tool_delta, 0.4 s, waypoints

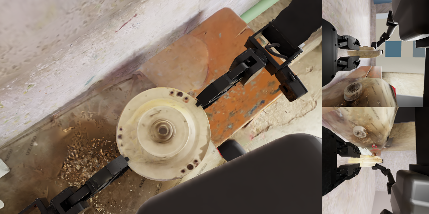R 88 646 160, -78 3 -62, -3 -100 -1, 22. L -78 648 32, 78 3 62, -2 100 -2, 22. Camera 883, 0 97 23, 100 0 0

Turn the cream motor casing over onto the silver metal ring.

R497509501498500499478 L499489501503500500478
